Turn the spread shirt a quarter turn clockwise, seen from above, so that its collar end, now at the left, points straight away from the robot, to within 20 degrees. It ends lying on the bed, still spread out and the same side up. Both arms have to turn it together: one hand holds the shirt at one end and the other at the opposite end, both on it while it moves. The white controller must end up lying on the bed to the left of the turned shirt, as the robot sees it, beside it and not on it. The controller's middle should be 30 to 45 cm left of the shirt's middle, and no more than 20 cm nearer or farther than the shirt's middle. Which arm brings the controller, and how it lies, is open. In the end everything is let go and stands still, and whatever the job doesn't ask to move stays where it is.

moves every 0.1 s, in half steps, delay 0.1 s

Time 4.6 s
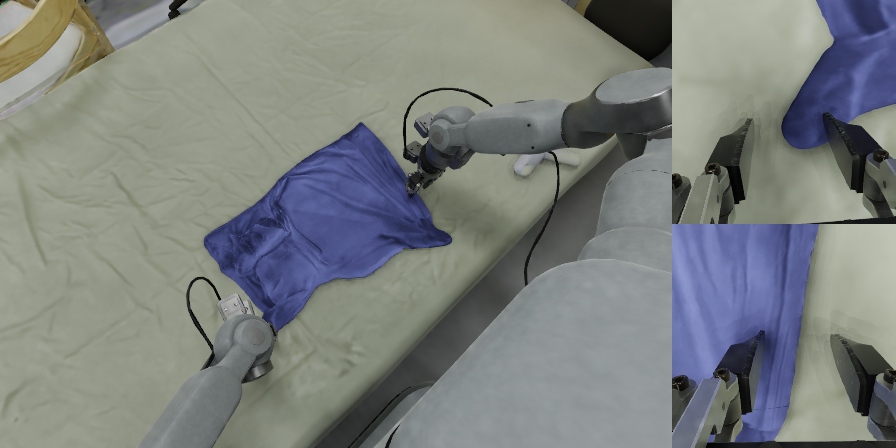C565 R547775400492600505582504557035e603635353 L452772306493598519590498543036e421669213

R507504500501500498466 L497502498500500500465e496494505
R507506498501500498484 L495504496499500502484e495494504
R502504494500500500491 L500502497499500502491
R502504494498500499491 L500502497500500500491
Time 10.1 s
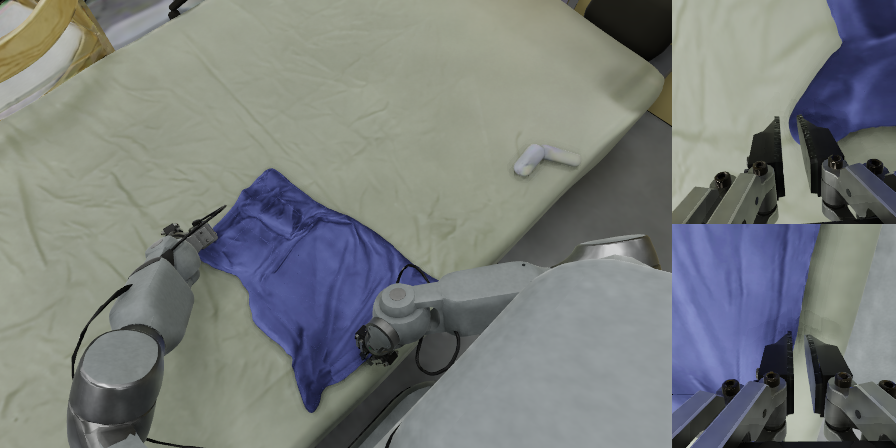C565 R511773292483598487572503431023e610681313 L400769367471581552551559437022e431648262

R501502498500500500505 L500504497500498500506
L500504497
hold
hold
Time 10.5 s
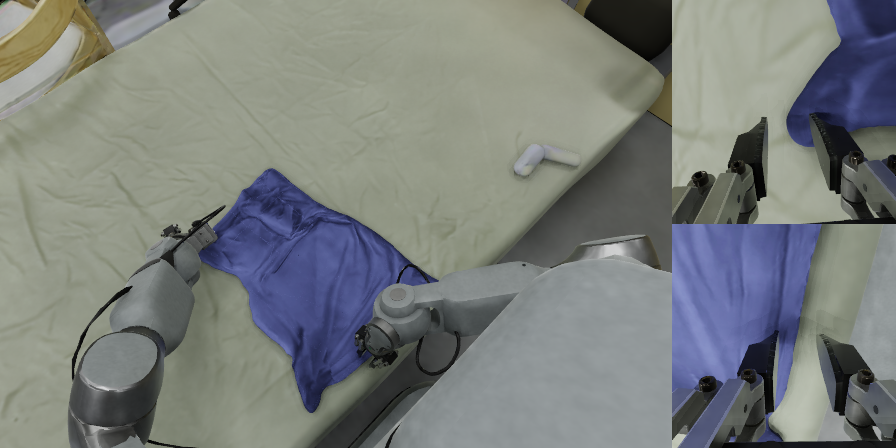C565 R511773292483598487572503431027e610681312 L400770367471581552552558438028e430648261

hold
R503480500 L504480495
R503460502 L506460492
R501432506500500500513e513504475 L509430487500502500512
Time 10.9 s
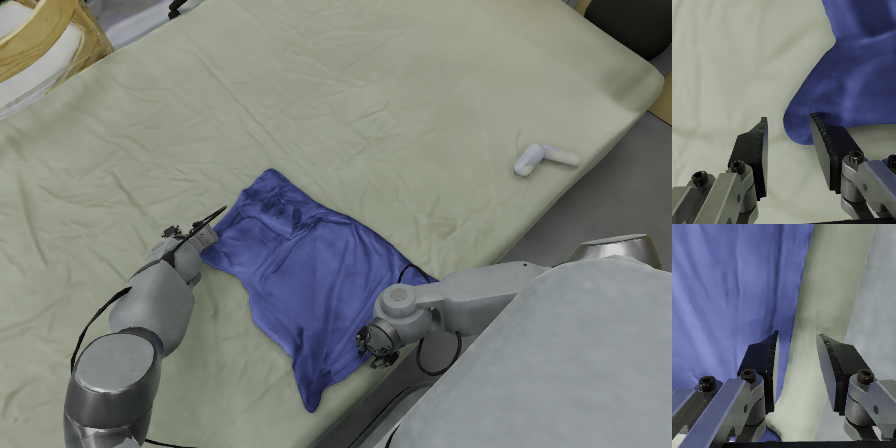C565 R512768292484598487572503431029e611681311 L401765365471581551552558437029e426644259

R502416507500500500513e515506469 L511412485500502500512
R494442501499500504509 L511440491501502498509e462464467
R493478500 L512476501e483496480
L508502499
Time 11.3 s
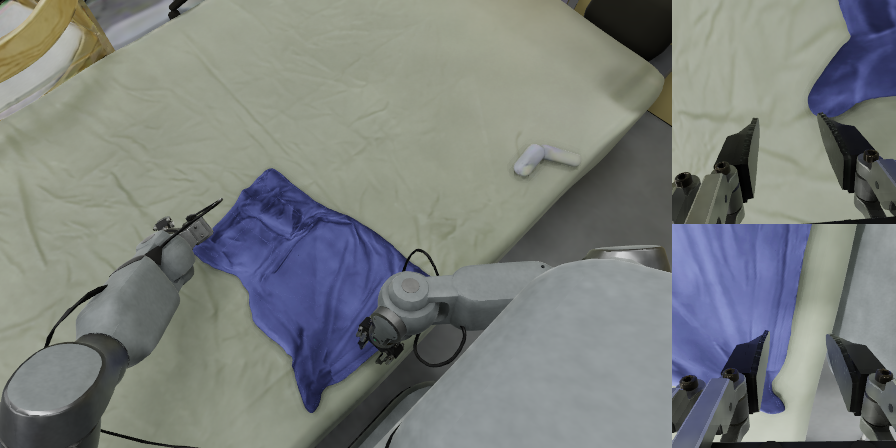C565 R512760293483598487572503431040e613681309 L401755364471580552551559438039e420637256

L505504496
hold
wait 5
R513496527502500497500 L493494485502494497500
R525492553505500494500 L485490469506490492500
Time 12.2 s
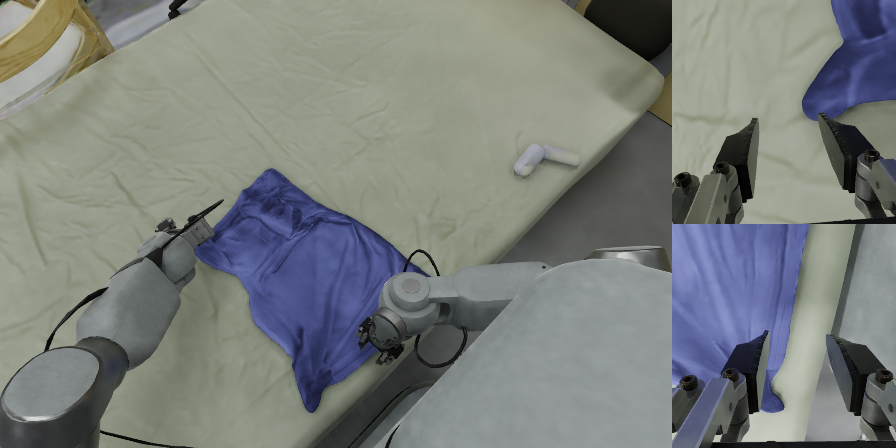C565 R513760293484598487572503431040e614680309 L402756362471581552553558438039e419638253

R531490572509500491500 L481486461508488489500
R531490572509500494500e516484509 L484484461509486487500
R531492570508500493506e516484505 L490484466508488486500
R536492569508502493506 L490486466508488486500
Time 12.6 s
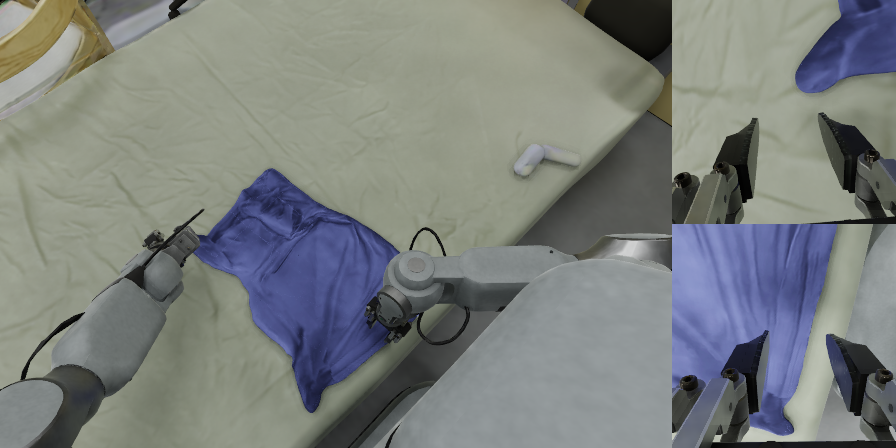C565 R519758306488599492573503432041e616676313 L398754354473581553563556447039e413636244

R535492570508502493506 L486484465508488489505
R534492572508500493500 L487484463508486489505
R535492570509500491500 L490486463509486487505
R534490572510500493500 L489486465509488487500
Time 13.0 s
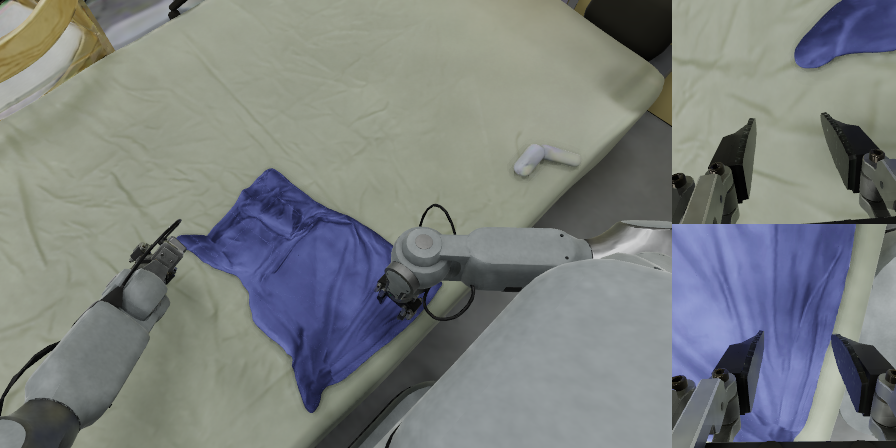C565 R526756320493600497573503432047e619672316 L395750347474579555572554457044e409635234

R534490569508500493505 L487490461508488486500
R535492570508500493505 L487490461508486486500
R536492573508502493505 L488488462509486487500
R534490572508502493500 L490490463509486487500
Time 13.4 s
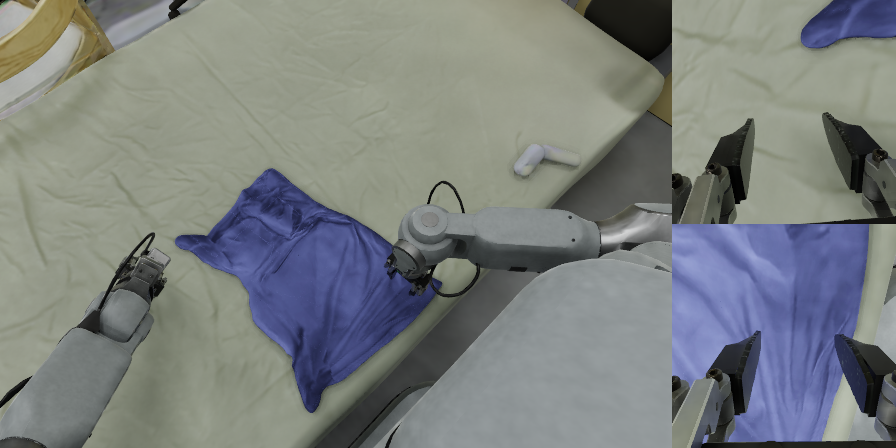C565 R532754333497600501573503432052e621666321 L391748339476578557581549467045e406635223

R533490574509500491500e507462535 L488490462509486487500
R534490572509500491500e506458536 L487488461509486487500e495508442
R537492572509500491505 L487490461508486486500e496508440
R536492569508500493505 L488490462508486486505
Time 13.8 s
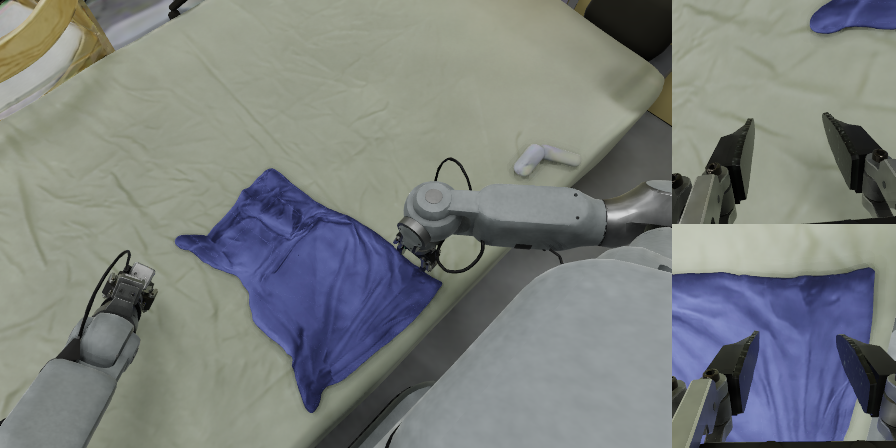C565 R539753346502600506574503432054e622660325 L388746331477577560588543478045e404635212

R538492570509500494505 L488488462509488487506
R540492571510502493500 L487488461509486487500
R546494563509502491500e508458523 L485490459508486486500
R546494563506500492500e510454524 L487488461508486486500
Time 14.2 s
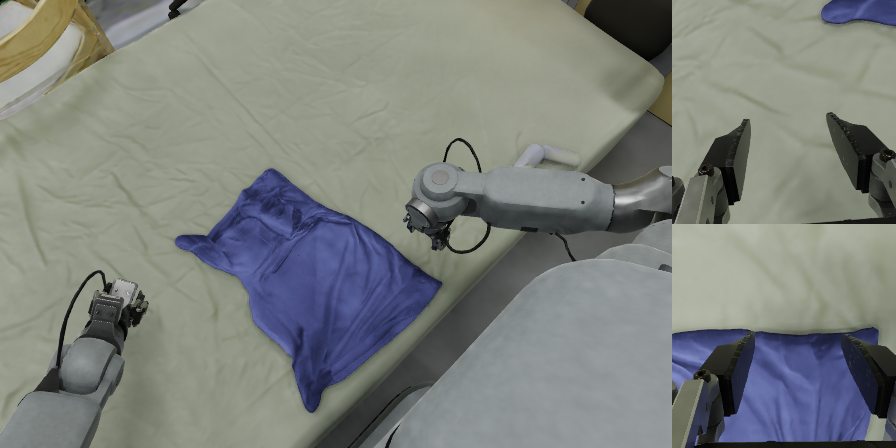C565 R546752358506599512574503432059e624654328 L385743323479575562593535489051e404635202

R552496565509500491505 L485488459509486487500
R552498561509500491505 L485488459509486487500
R558500552509500491506 L486490458508486486500
R560500554509502491500 L485488459508486486500
